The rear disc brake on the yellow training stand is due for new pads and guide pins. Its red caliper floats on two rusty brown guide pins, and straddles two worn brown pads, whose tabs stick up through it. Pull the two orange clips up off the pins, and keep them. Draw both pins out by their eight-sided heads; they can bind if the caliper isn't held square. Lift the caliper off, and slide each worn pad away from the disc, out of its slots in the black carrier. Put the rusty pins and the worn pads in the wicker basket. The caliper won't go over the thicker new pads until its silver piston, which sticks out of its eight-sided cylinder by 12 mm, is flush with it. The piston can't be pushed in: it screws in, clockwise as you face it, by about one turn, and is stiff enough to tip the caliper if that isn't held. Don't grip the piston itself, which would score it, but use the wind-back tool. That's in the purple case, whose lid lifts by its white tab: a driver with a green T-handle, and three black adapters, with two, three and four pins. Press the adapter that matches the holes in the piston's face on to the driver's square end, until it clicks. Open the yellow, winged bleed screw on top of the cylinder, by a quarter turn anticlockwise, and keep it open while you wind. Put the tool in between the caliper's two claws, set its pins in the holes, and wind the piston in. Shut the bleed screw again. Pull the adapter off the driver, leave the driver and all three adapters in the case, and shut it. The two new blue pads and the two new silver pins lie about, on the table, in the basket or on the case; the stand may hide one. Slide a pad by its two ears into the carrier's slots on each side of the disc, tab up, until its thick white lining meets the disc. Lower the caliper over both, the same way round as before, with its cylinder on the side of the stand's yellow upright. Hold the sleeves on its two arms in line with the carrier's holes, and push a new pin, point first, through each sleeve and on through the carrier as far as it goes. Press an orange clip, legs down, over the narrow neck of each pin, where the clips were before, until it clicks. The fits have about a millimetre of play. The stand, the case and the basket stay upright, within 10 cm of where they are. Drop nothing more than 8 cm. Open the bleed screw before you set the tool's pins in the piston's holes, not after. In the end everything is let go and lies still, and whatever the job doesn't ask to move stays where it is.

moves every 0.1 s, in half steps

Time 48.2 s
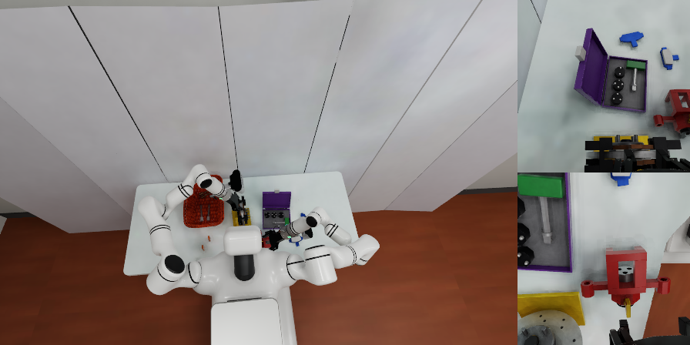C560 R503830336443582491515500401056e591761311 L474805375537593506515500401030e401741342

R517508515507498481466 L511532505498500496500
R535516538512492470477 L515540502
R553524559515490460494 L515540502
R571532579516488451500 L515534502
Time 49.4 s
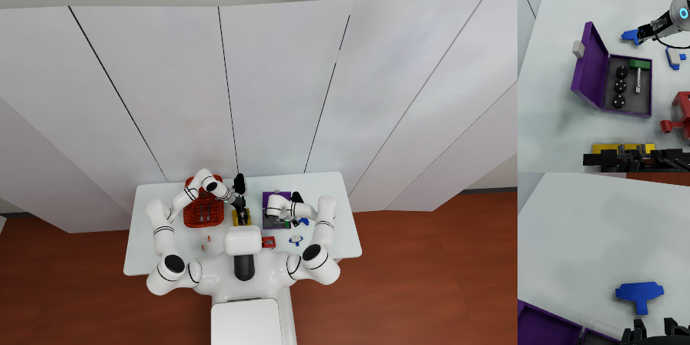C560 R546843371541590517538500408028e561754346 L478815376539592505515499401016e404746341

R514522511501498494500
R505516503
R501508498
hold
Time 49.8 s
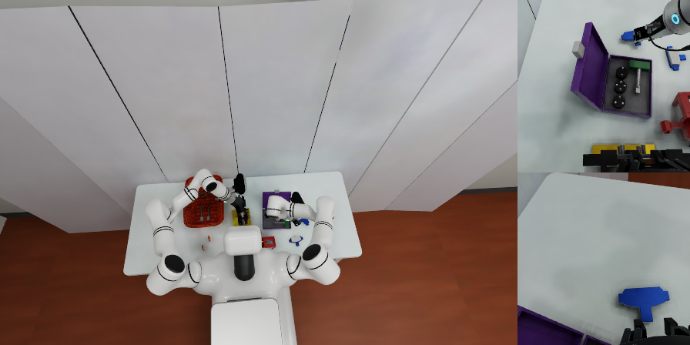C560 R547845372542589518539500408028e561755345 L479815376539592505515499401016e404746341

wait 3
R504512500 L511500502
R512524503 L521500504
R520536503 L533500504
R521540504 L537498504
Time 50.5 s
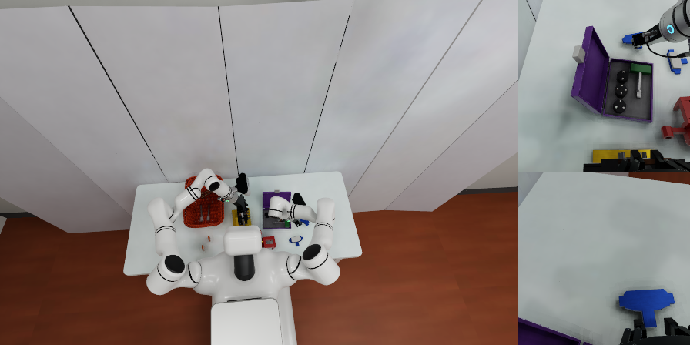C560 R550850373542589518539500408028e561757344 L482815377539592505515499401016e407746342

R517536503 L533478504
R512530503 L524456503
R508520503 L513430520499490502490
R506514501 L501418536498480503490
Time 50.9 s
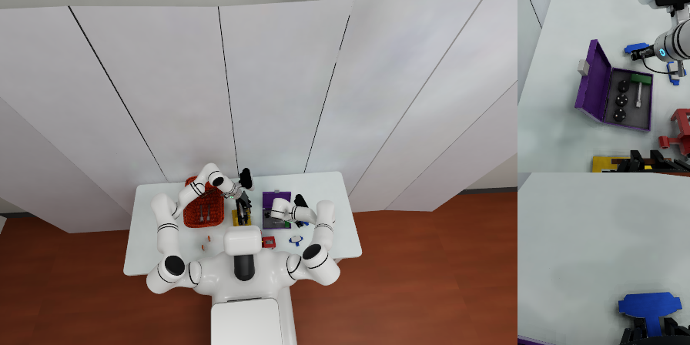C560 R552855374542589518539500408028e562759343 L485806379537593506520498402016e411741345

R502506501500498500472 L471432555498466503490
R501502498500498500472 L439454564495452504490
R498500499499498502484 L402486567494442506490
R498500499499500502485 L390502564494438506490
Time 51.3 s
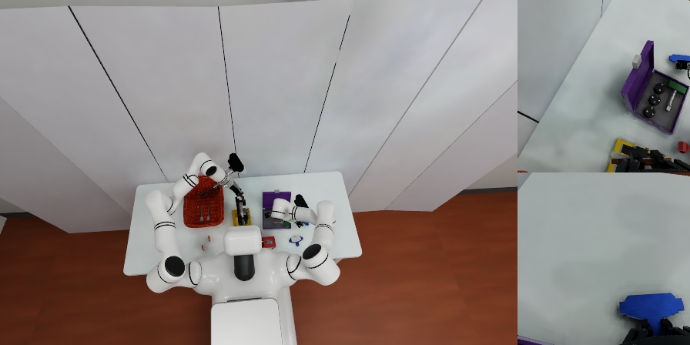C560 R552856374542589518540500408016e562759342 L474798390533594513548495413016e409734346

R500500500500500500485 L376526555496436507490
L377536551499436506490
L383550545500438504490
L387558545500436504490
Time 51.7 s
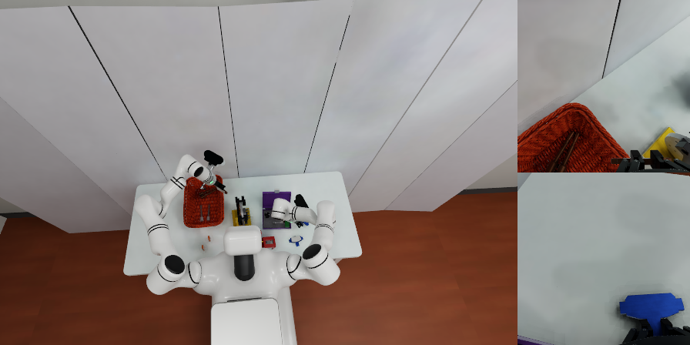C560 R552856374542589518540500408016e562759342 L450805400520595523583496444016e399737342

L395572544502436504490
L403580546505436503490
L429594543504444500490
L447600545504452500490
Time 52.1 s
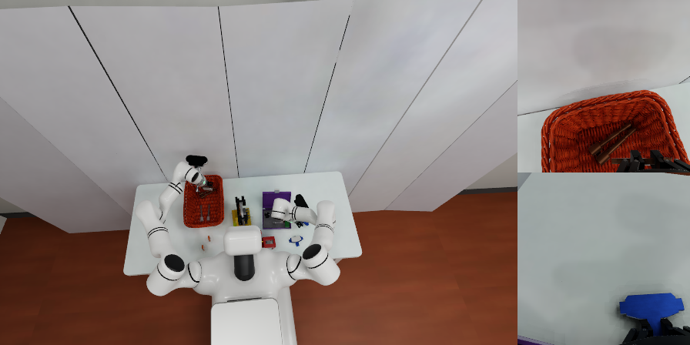C560 R552856374542589518540500408016e562759342 L429821410505595532599499488016e397744339

L477588533503470499490
L497570524503486499490
L509548520
L509536515
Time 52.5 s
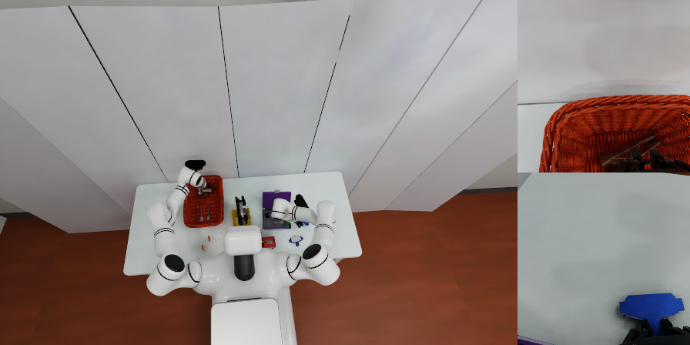C560 R552856374542589518540500408016e562759342 L424837416500594533600499503016e404750340

L510516511
L510504504
L510498504500502500515
L508498503500502500515
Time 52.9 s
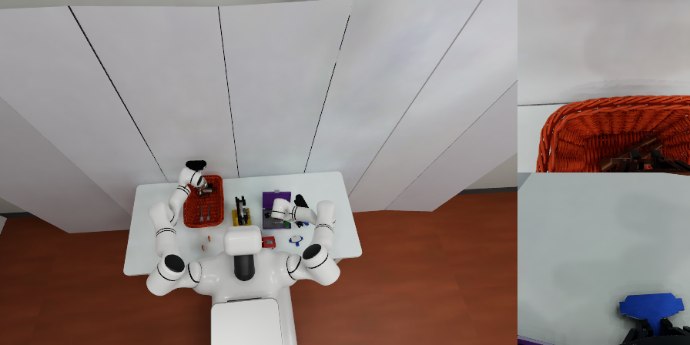C560 R552856374542589518540500408016e562759342 L425839417500594533600499502022e406751340

L508498503501502498513
L506500501
L503500499
hold
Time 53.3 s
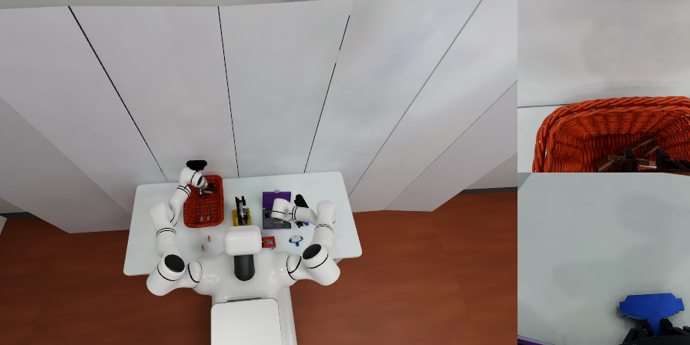C560 R552856374542589518540500408016e562759342 L426839417501594534600499502029e406751340

hold
hold
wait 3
R500486500 L500484496
R500472500 L499470490
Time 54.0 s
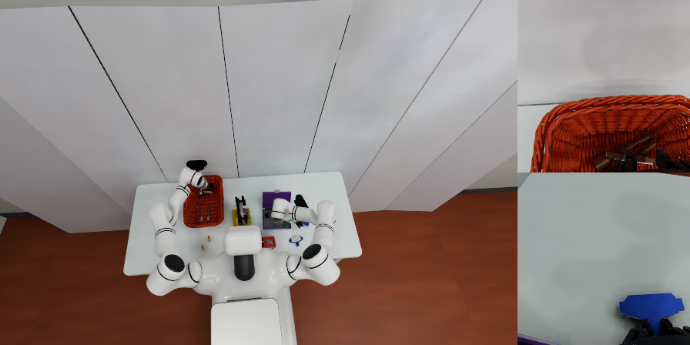C560 R552854373542589518540500408016e563758343 L426837416501594534600498501029e405750340

R492466505500502507490 L498462487501502503500
R485468505500502512490 L496462483499504502500
R461462506497504528490 L517464473496522502500
R437456506493506545490 L532466463493536503500
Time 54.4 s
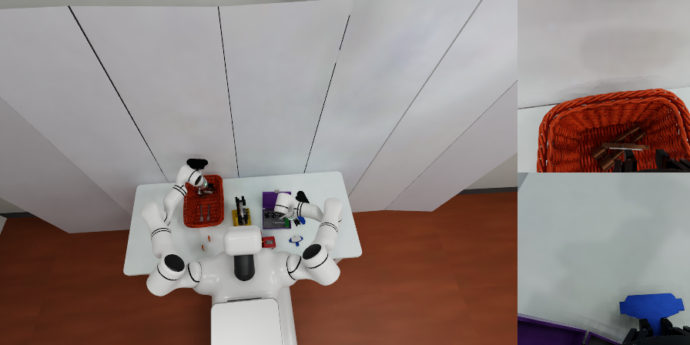C560 R544847374527595515538504408016e569754342 L429829411503595532600500490029e400748339

R422436513491508560490 L560456445493558503500
R415424508487510567490 L573446432493572503500
R411416511487512570490 L580444425496580500500
R410418508485512570490 L580442425497582498500
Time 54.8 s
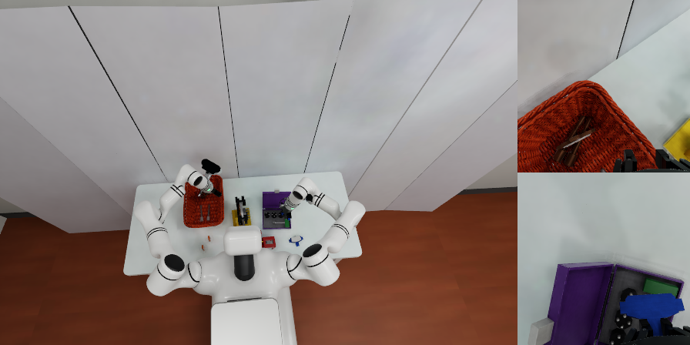C560 R526834375485599507531511405016e581747338 L442820399515596524584500446029e396744338

R404426507479512572490e520522468 L582440424500580496500
R395432506477512575490e496544476 L584438425503578495500
R382444497472508579490 L579442429504574493500
R378450500469508580490 L574446433505568491500
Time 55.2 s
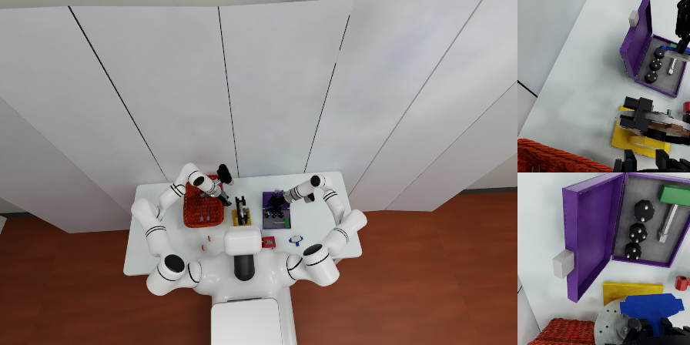C560 R503818377431572494517508402016e580755334 L461807381531595510536499407029e396740340

R385462499472506568490 L558460449505550491500
R396470497477502556490 L542472462506536494500
R425484496488500535490 L525496483504518498500
R447496495494498517490 L518512494501506498500
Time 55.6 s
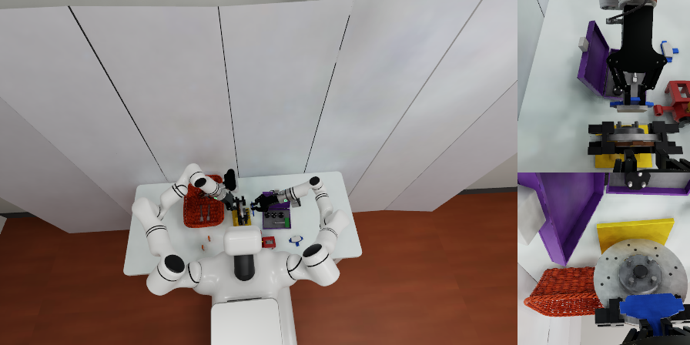C560 R486815377412545488514500401016e567763337 L468803375536593506515501401029e397739340

R475498499497498508490 L510514499
R490496501 L503506499
R496494502
R498496503
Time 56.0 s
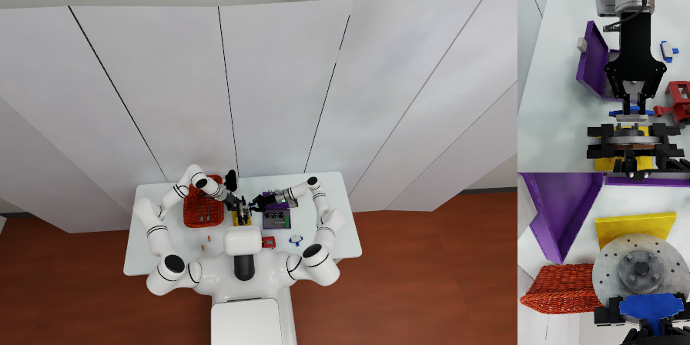C560 R484815377411544487515499401016e565763338 L469804375536593506514501401029e397740340

R499496502
R499494502
R499496502
hold
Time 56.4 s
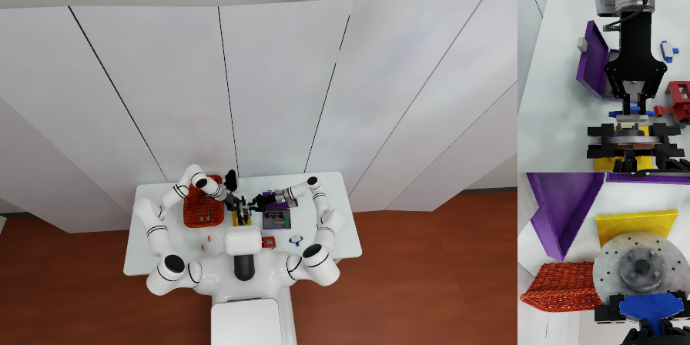C560 R484815377411543487515499401016e564763338 L469804375536593506515501401029e397740340

hold
hold
hold
R489498495 L507516500
R478498494 L513532501498500499500
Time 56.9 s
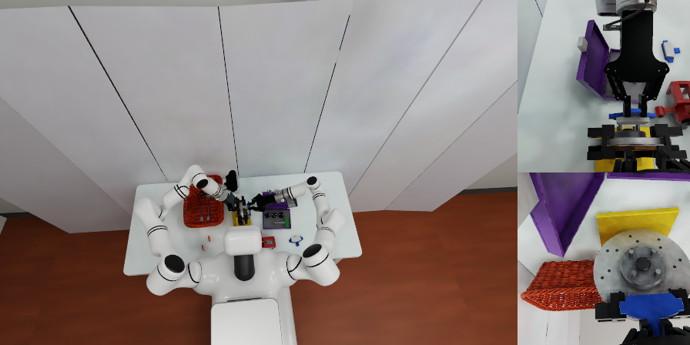C560 R483814377411543487514500401016e565763338 L470806375536593506515501401029e398740340

R485502493 L516540501
R496506495 L516540501
R501506498 L514534500
R499504497 L513528501
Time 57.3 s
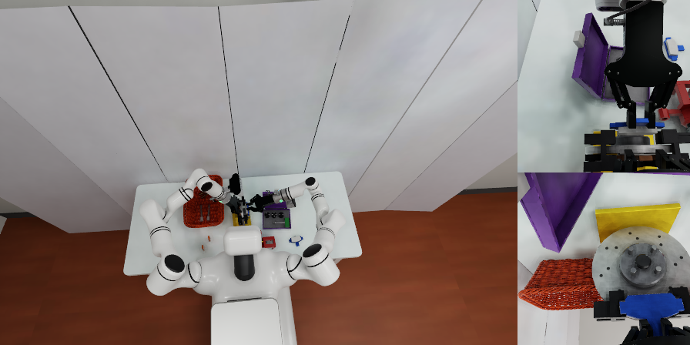C560 R481814376411543487514500401016e564764338 L473814375536593505514500401029e400745340

L509516501499498497471
L503504499499498497471
L500500500500500500483
L500500500500500500486
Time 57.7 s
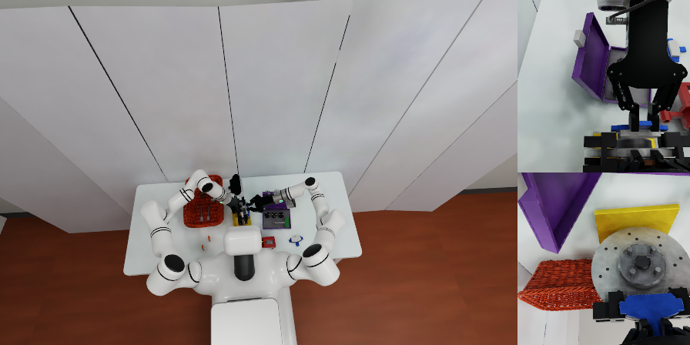C560 R481814376411543487515500401015e564764337 L473815376537593505515499401016e400746340

L500500500500500500486
L500500500500500500486
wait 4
R497500501501500498490 L489498498
R496502500 L477498495
R491500499 L467498496
R487502499 L464498497
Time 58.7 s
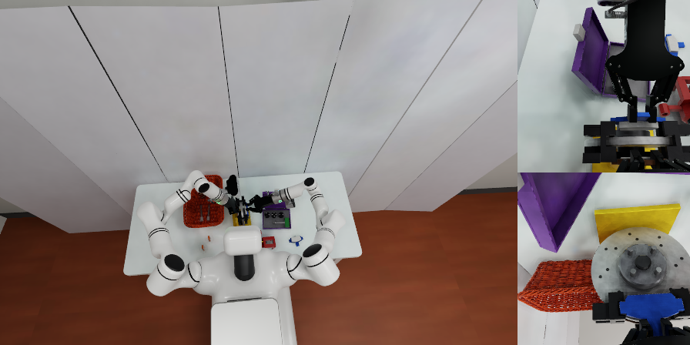C560 R480815376411544487514500401016e564764337 L469815375537593505515499401016e398746338

R483500497 L472486499
R482500496 L480476502499496502490
R489500498 L471486517498480503490
L456500534496466507490
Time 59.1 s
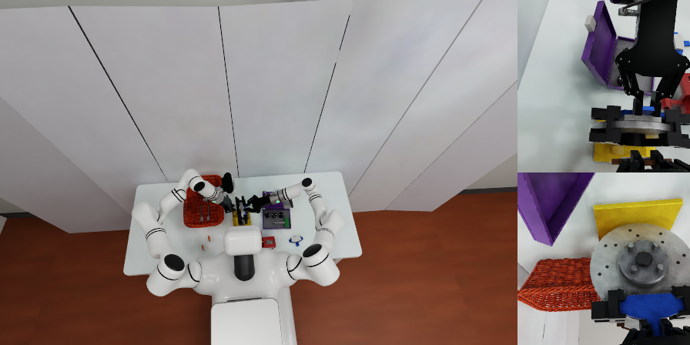C560 R477815376411544487514500401016e564765337 L463813376535593507525498403016e394744337

L426514555496444510490
L403520569495428511490
L386522578496420510490
L385522579499418509490
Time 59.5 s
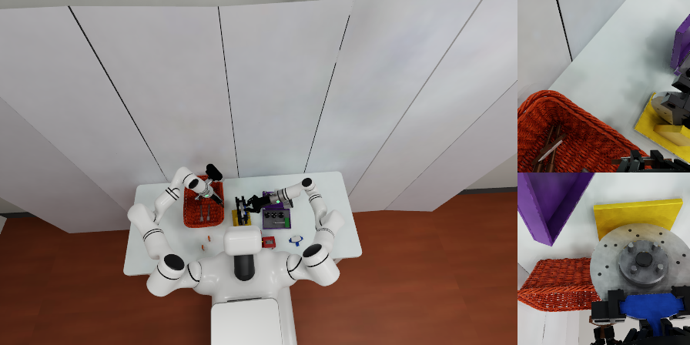C560 R477815376411544487514500401016e564765337 L444818390522596518571497429016e392744336

L393536582501414506490
L405550585505408503490
L428558571507418500490
L450556561508432498490
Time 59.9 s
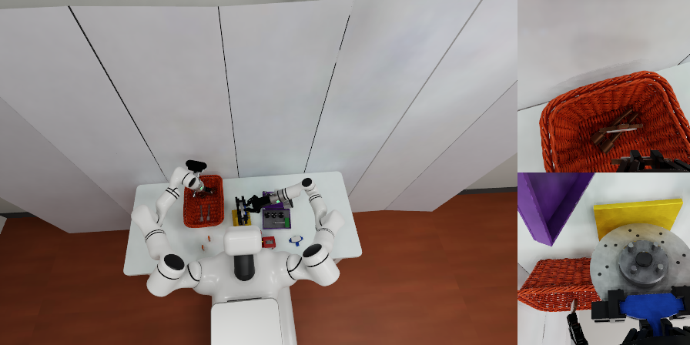C560 R477815376411544487514500401016e564765337 L425827406505595531599500485016e394747336

L472546541507456497490
L488534528506476499490
L499530521503490499490
L499532516
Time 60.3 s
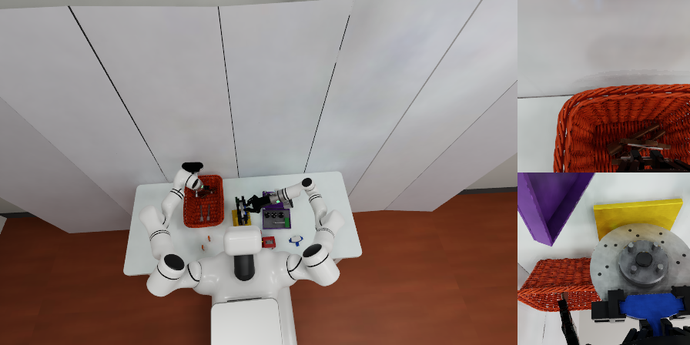C560 R477815376411544487514500401016e564765337 L421835412500594533600500502016e399751336

L506516509
L507502504
L504496505503500499516
L504498505502500501516
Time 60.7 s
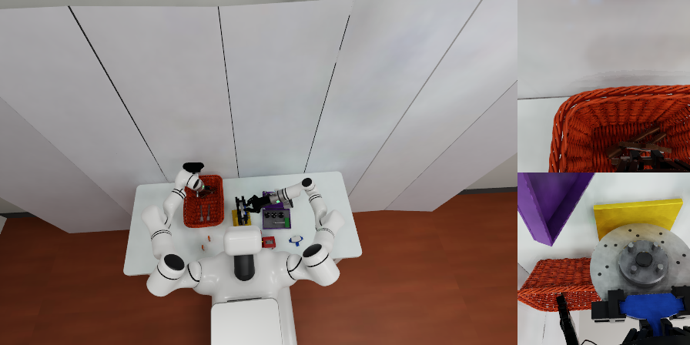C560 R477815376411544487514500401016e564765337 L422837412500594534600500502017e400752337

L502498501500500500513
hold
hold
hold
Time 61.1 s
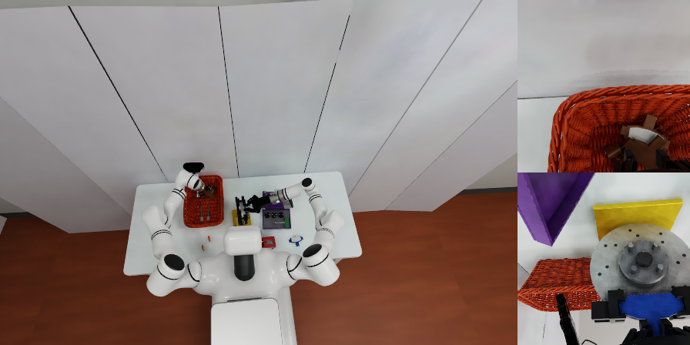C560 R477815376411544487514500401016e564765337 L422837412500594533600500502030e400752337

hold
hold
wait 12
R497500501501500498515 L501484494
R497500501501500498515 L500468488
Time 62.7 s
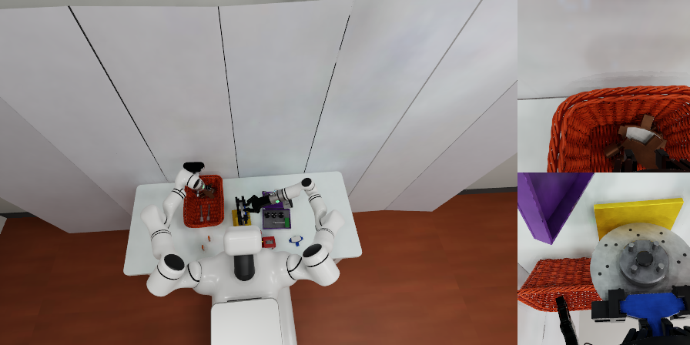C560 R477815376411544487514500401017e564765337 L423835412500594534600499502030e400751337

R500500500500500500512 L502460482499500497500
L504458474
R517492503 L531448458494502487500
R532482506 L553438445491504476500
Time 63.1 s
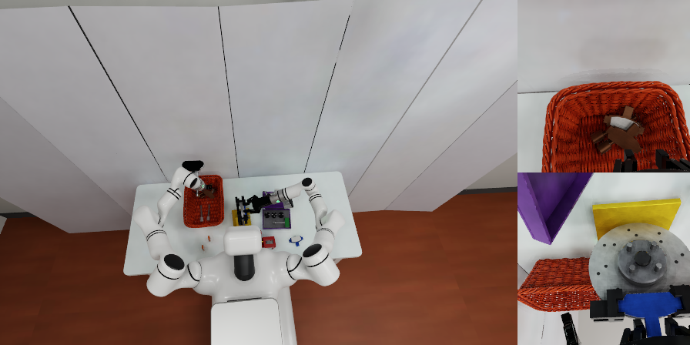C560 R478814376411544487515500401028e565764337 L429823406508595532600492500030e394748335

R542480507 L563428436489502468500
R545482507504500498500 L570422428487504464500
R542500493522500495500 L571418427484504464500
R540516480539498491500 L571418427485504467500
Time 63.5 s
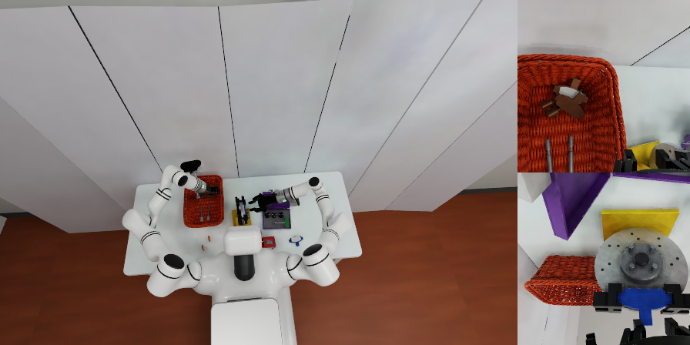C560 R486811375412547491516511402028e572764331 L444806391532592523594467500030e388745332

R560548460561494481500 L573418428487504468500
R573562451580490474500 L574420426488504469500
R591576441582488466500 L573420428487506471500
R599582439583486462500 L574418426486506470500
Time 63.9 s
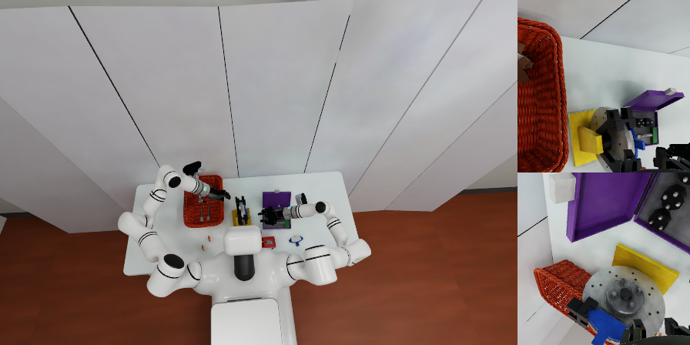C560 R500823365423562514533558426028e585768305 L460789377553584513584446501030e386744331

R604582438577482456500e517504327 L573420432486506470500
R605580436570482452500e497490326 L571424435488506469500
R607570434569478446500 L551448452490506475500
R610562429565476441500 L534468467491504480500
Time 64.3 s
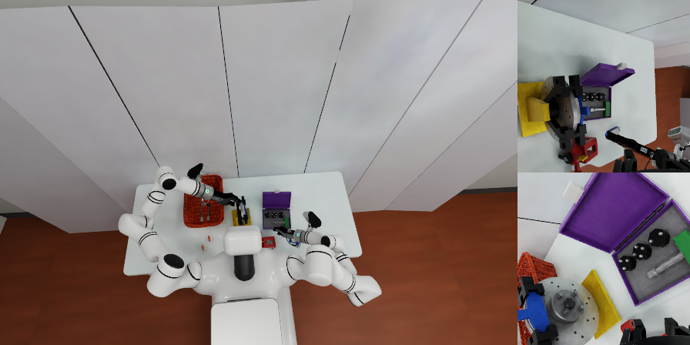C560 R520838353443572540568568474029e584765272 L472775365568573505573432502030e386745331

R609546431560476434500 L514488485494500491500
R605534429554476428500 L505498496
R592518435547474428500
R587512436540474428500e444438416
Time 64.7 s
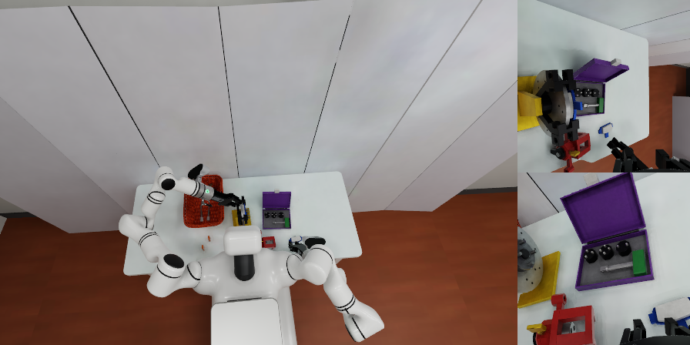C560 R540844340471575560595527513029e576753248 L474774364570571504571430504030e386746331

R562504454528480444500
R542504462516490458500
R519506493509494477500
R502516504501500494500
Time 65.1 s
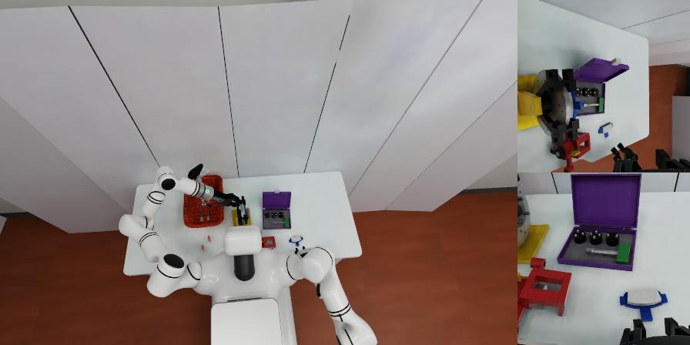C560 R547846335484573566597501523029e567749240 L474774364570571503571430504030e386746331

R500508512
R500502504
hold
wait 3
R501512510
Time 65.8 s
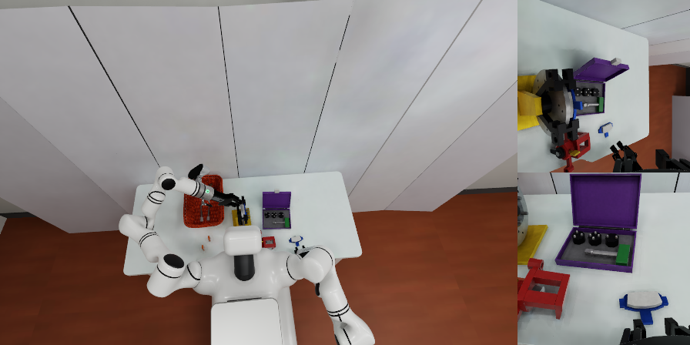C560 R547847336485573566597500522029e566751241 L474774364570571503571430504030e386746331

R500522519
R495528530
R492532535
R492528532
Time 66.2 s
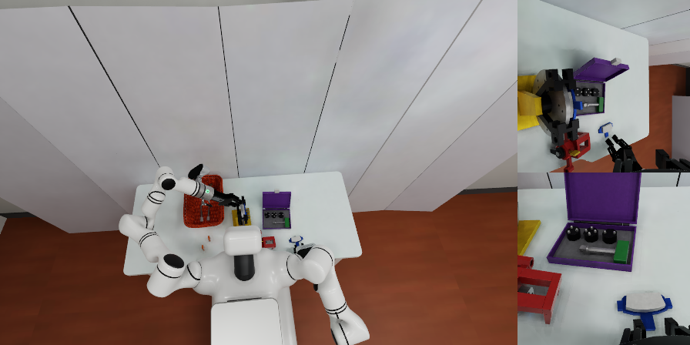C560 R547852340485573566597500522029e565757244 L474774364570571503571430504030e386746331

R490522527
R493514519
R495510511
R499504506500500500471
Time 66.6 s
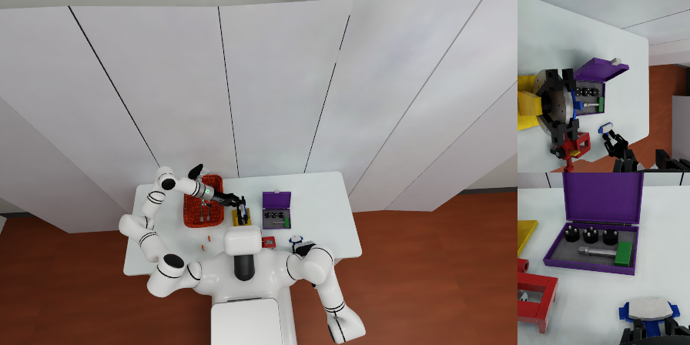C560 R545856344485573567597500522023e564762247 L474774364570571503571430504030e386746331

R499502502500500500471
R500502500499500502483
R500500500500500500485
R498500499500500500485
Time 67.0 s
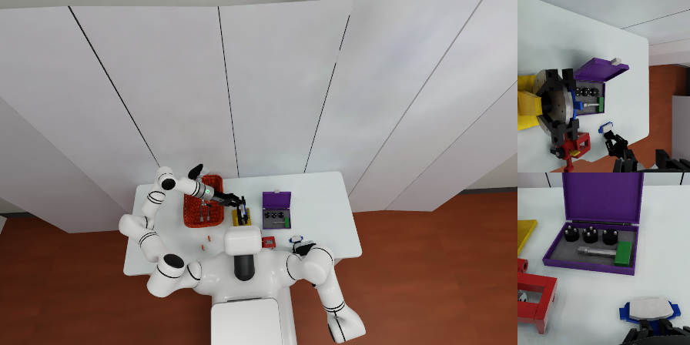C560 R545856345485573566597500523015e564762247 L474774364570571503571430504030e386746331

R499500497500500500485
hold
hold
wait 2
R500486500
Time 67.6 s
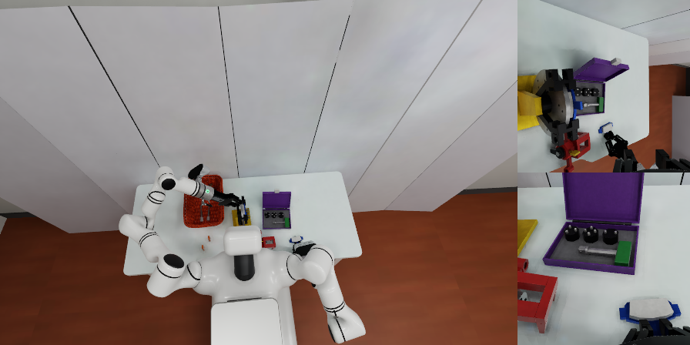C560 R545855344484573566597500523015e564762247 L474774364570571503571430504030e386746331

R500470500
R500466512497504508490
R496470518493508515490
R482464545487514532490
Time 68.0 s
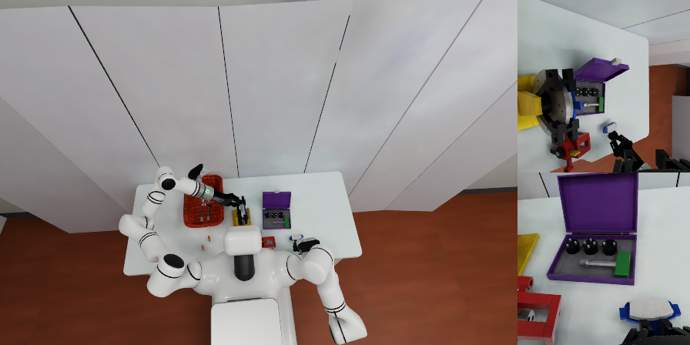C560 R544850347481575564598510517015e566762248 L474774364570571503571430504030e386746331

R467458564480520547490
R452444578476520551490
R439440580473520551490
R427430584472518549490
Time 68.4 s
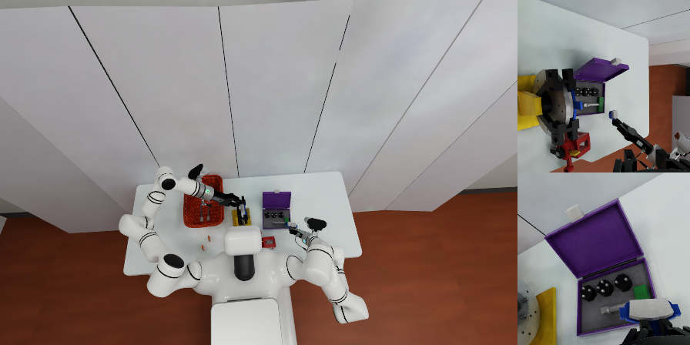C560 R536840361464576554588546493015e573771264 L474774364570571503571430504030e386746331

R422426581471518548490e538540632
R414420578471516543490
R415422572470514538490
R407418567470514533490
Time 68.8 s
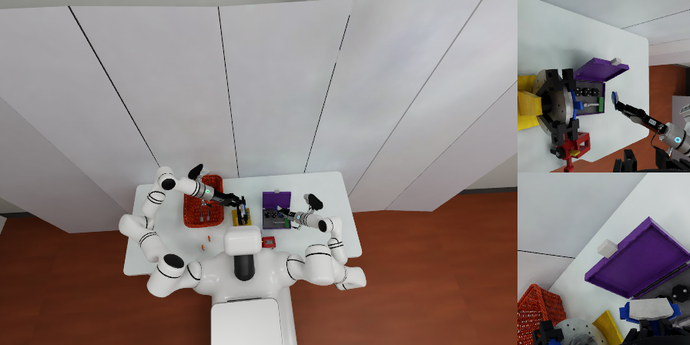C560 R520825376448574542567566466015e577776291 L474774364570571503571430504030e386746331

R402416559469512530490
R396416551470510529490
R394416545471510524490
R387420534469510520490
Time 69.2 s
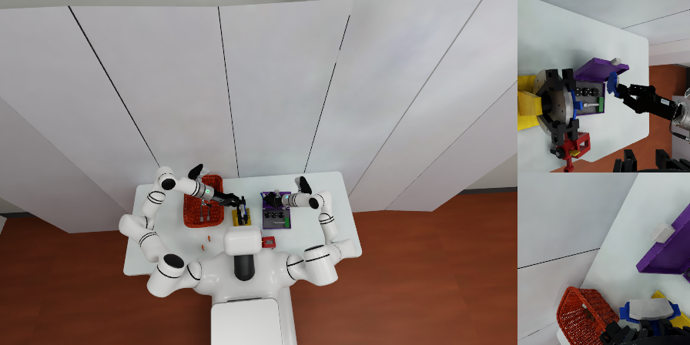C560 R503811384439572532550567445015e573775315 L474774364570571503571430504030e386746331

R384422527470510519490
R376434510465510518490
R371442500460510515490
R375468477452512513490
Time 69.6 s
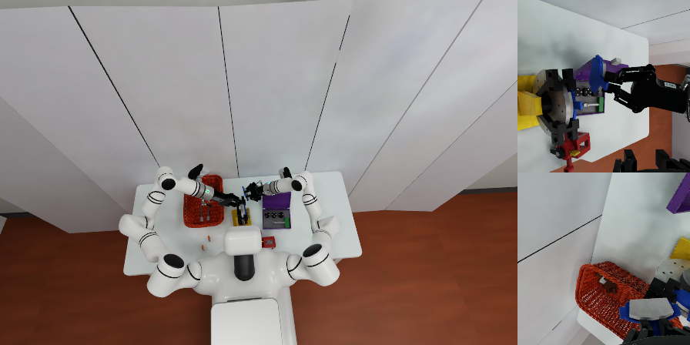C560 R480799387433572518535553423015e560768335 L474774364570571503571430504030e386746331

R379488463446516511490
R411530447440518505490
R435554441441516504490
R481570451450514502490
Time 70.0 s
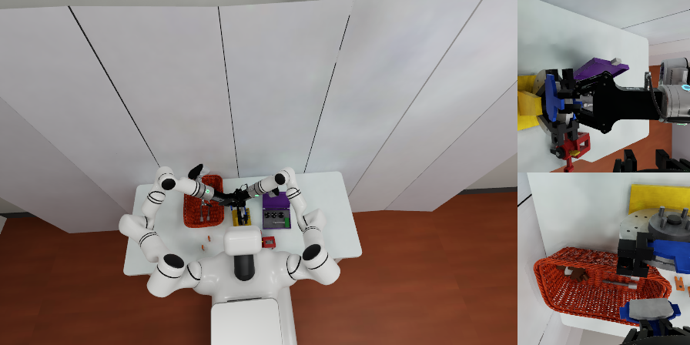C560 R462806377430571496520514403015e546767340 L474774364570571503571430504030e386746331

R509570463461512502490e510512487
R527552484478508501490e527508491
R532530498491504499490
R517512506
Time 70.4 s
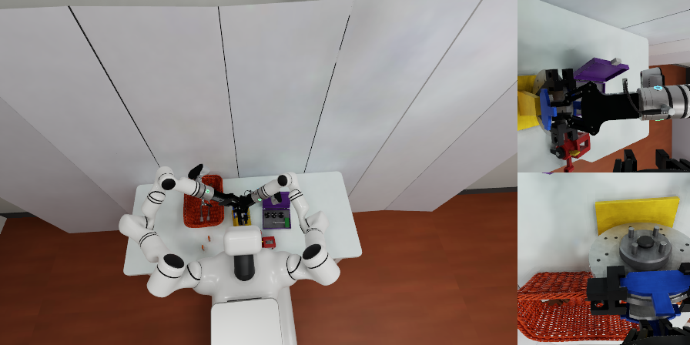C560 R466815374430570489516500401015e549768338 L474774364570571503571430504030e386746331

R506504501
hold
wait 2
R503496502499500502490
R508494503497500501490
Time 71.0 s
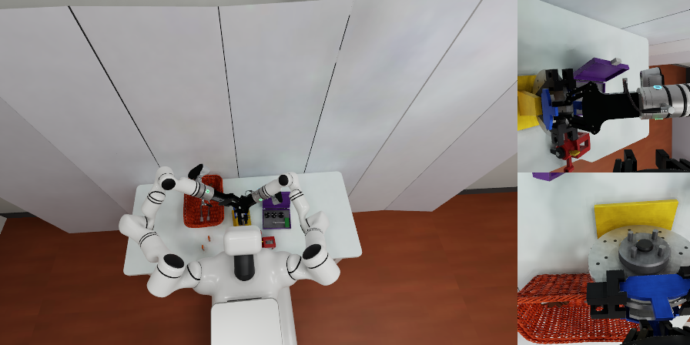C560 R467815374430570488516499401015e549768338 L474774364570571503571430504030e386746331

R508496503
hold
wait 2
R502500501
R506500501
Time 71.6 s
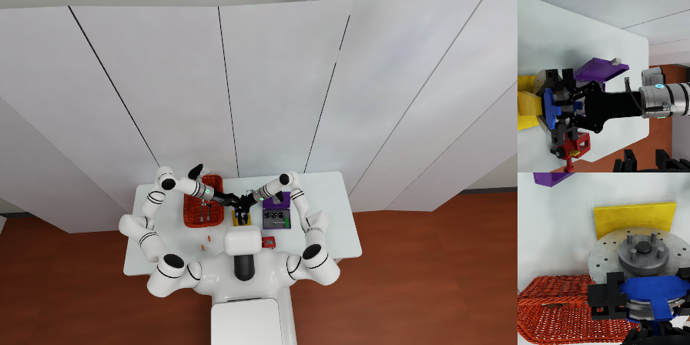C560 R468815374430570488516498401015e550768339 L474774364570571503571430504030e386746331

R512500503
R517502503
R518502504
R521502504
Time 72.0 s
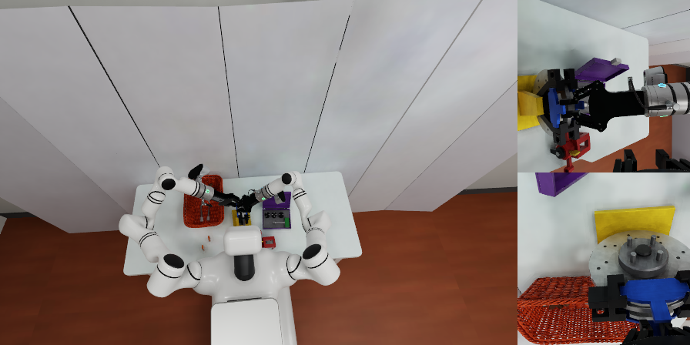C560 R470814375429570488516499401015e551767339 L474774364570571503571430504030e386746331

R515502502
R506500501
hold
hold
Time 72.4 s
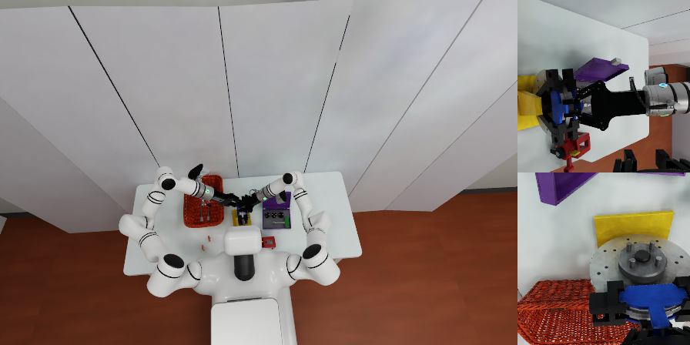C560 R471815375430570488516498401015e552767339 L474774364570571503571430504030e386746331

R502500501500500500515
R502500501500500500515
R502500501500500500512
hold
